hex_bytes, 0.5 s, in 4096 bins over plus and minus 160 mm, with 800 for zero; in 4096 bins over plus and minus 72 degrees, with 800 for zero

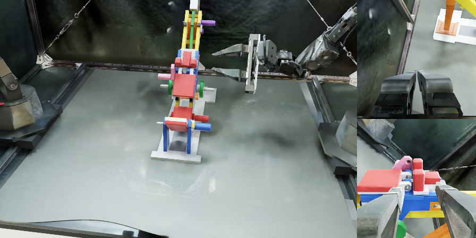R 99 383 832, -99 -2 13, 10 -73 67, 31. L -153 273 1060, 40 88 24, 10 22 -97, 0. Camera 587, 0 56 83, 100 0 0

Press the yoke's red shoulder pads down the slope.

88B80B62C8038037FB84E21282D7D986F6CE3C2FFF
